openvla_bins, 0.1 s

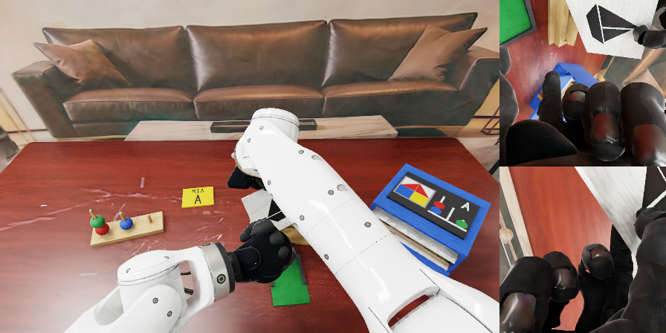R 53 61 631, 57 71 41, 26 31 -91, 3, tips -43 -149 165, -19 -156 153, -30 -151 102, -14 -149 95, -3 -130 70. L 45 178 535, 23 46 86, 79 -61 11, 40, tips -33 131 203, -15 171 193, -1 133 118, 2 131 100, 14 126 83. Camera 616, 0 -73 -68

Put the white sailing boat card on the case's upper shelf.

131 130 124 127 123 115 0 128 128 128 128 128 128 128 128 128 128 128 128 128 128 128 128 128 128 128 128 128 109 128 128 128 128 128 128 128 128 128 128 128 128 128 128 128
